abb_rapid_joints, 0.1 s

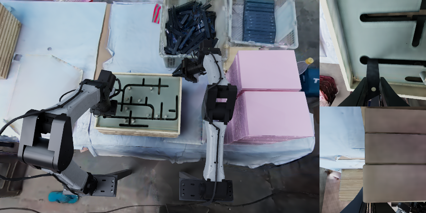R joints 0 164 138 -64 -50 89, 521 -102 162, 0 77 -64, -100 -1 -1, 6. L joints -9 110 65 -50 -8 -8, 300 206 198, -8 16 -98, -4 -99 -15, 17. Camera 103 -48 1006, 28 2 -96, 4 -100 -1
T_ROB_R: MoveAbsJ [-0.3,163.9,138.4,-64.4,-50.0,89.1], vmax, fine, tool0;
T_ROB_R: g_MoveTo 6.4;
T_ROB_L: MoveAbsJ [-9.1,110.2,64.5,-50.4,-8.0,-7.7], vmax, fine, tool0;
T_ROB_L: g_MoveTo 16.7;

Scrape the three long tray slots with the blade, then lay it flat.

T_ROB_R: g_MoveTo 0.0;
T_ROB_L: MoveAbsJ [-12.8,110.7,64.9,-50.2,-6.4,-8.2], vmax, fine, tool0;
T_ROB_L: g_MoveTo 0.0;
